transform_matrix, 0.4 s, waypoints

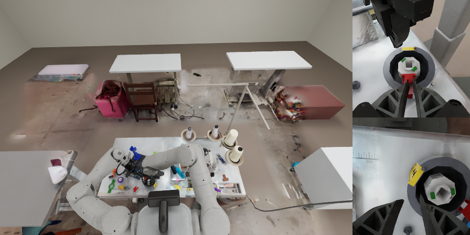R 311 107 93, 1 1 -100, 0 100 1, 26. L 337 199 112, -36 -60 -72, -86 51 1, 9. Camera -71 -56 1216, 66 -2 -75, -5 -100 -2
right matrix: -1.000 -0.005 0.006 0.311 -0.005 1.000 0.007 0.107 -0.006 0.007 -1.000 0.093; gripper: 0.026
left matrix: -0.357 -0.863 -0.358 0.337 -0.620 0.506 -0.600 0.199 0.698 0.008 -0.716 0.112; gripper: 0.009

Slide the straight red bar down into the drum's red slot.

right matrix: -1.000 -0.005 0.006 0.311 -0.005 1.000 0.008 0.107 -0.006 0.008 -1.000 0.093
left matrix: -0.355 -0.866 -0.353 0.337 -0.626 0.500 -0.598 0.201 0.694 0.009 -0.719 0.105; gripper: 0.000
